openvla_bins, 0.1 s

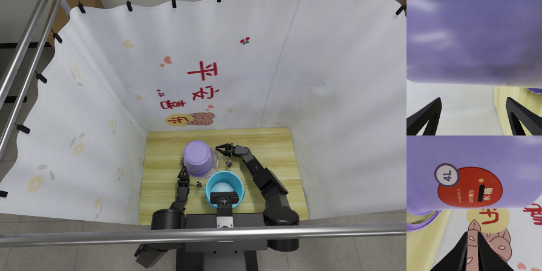R 89 80 1336, -98 -15 13, -7 -36 -93, 11. L -111 205 1277, 3 -90 44, -3 44 90, 72. Camera 1345, -2 -41 -91

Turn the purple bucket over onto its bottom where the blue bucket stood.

129 128 127 128 128 128 27 128 127 127 127 128 128 182
